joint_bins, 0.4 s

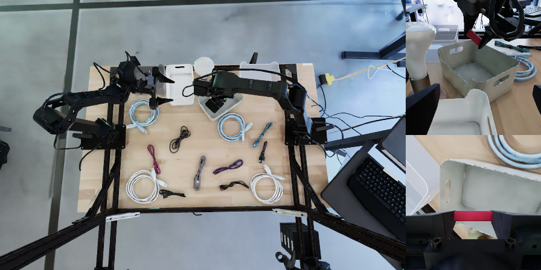R joints -14 123 110 -82 22 31, 168 -97 120, 33 -19 -93, -64 68 -36, 50. L joints 53 82 27 35 54 17, 175 144 163, -6 -97 -22, -100 7 -1, 80. Camera -164 16 924, 18 -1 -98, -2 -100 0

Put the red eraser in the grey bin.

128 133 132 128 129 129 29 128 128 128 128 128 128 255
